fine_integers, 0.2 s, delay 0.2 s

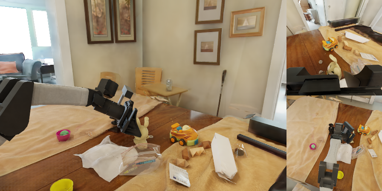R 638 88 77, 76 -44 -48, -50 -87 1, 66. Camera 202 -449 424, 63 72 -28, 75 -66 0
63801,8845,7700,24042,-6362,14264,6577

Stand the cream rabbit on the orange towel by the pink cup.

64796,8399,7670,24072,-6300,14533,6574
